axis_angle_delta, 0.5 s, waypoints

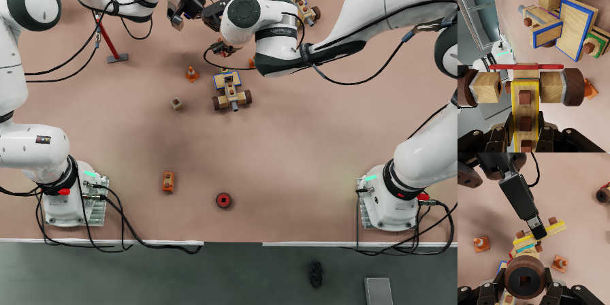R 395 4 221, 43 9 -90, 45 -89 13, 52. L 479 16 173, -47 -80 -37, 49 11 -87, 31. Camera -264 -1 1123, 31 1 -95, 1 -100 0

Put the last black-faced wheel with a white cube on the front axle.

right position: 0.1 0.0 0.0; rotation: 0.40 -0.49 -0.78 0.8; gripper: 1.2
left position: 0.0 0.0 0.0; gripper: 0.0
